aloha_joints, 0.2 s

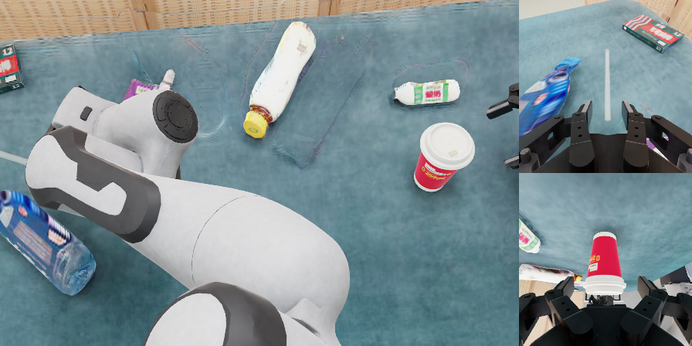R joints -17 39 -23 -97 51 87 -16, 522 -438 125, 0 80 -60, -100 0 0, 85. L joints 104 -60 -116 -128 -19 160 -121, 593 264 80, 30 64 -71, 91 -42 0, 40. Camera 93 -2 897, 47 -5 -88, -12 -99 0
[1.808, -1.045, -2.022, -2.232, -0.329, 2.788, -2.108, 0.47, -0.302, 0.677, -0.400, -1.688, 0.888, 1.518, -0.274, 1.00]

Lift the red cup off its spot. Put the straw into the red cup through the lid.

[1.819, -1.046, -2.028, -2.229, -0.331, 2.795, -2.104, 0.47, -0.295, 0.671, -0.398, -1.705, 0.891, 1.531, -0.276, 1.00]
